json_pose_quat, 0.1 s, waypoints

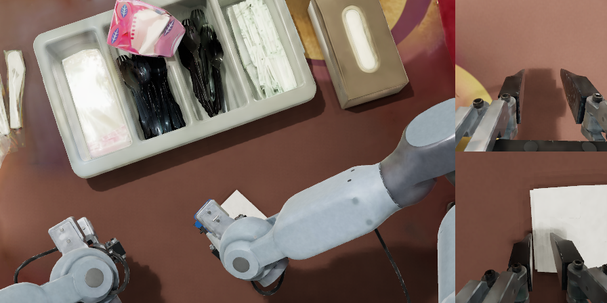R 229 -8 34, 14 9 -99, 58 -82 1, 19. L 235 221 113, 16 6 -99, 35 -94 0, 35. Camera 168 2 1349, 17 -3 -99, -20 -98 0
{"right": {"position": [0.229, -0.008, 0.034], "rotation": [0.023, -0.949, -0.302, -0.082], "gripper": 0.019}, "left": {"position": [0.235, 0.221, 0.113], "rotation": [0.014, -0.980, -0.177, -0.085], "gripper": 0.035}}

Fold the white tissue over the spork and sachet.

{"right": {"position": [0.230, -0.053, 0.080], "rotation": [0.027, -0.951, -0.297, -0.083], "gripper": 0.024}, "left": {"position": [0.236, 0.221, 0.113], "rotation": [0.014, -0.980, -0.178, -0.085], "gripper": 0.036}}
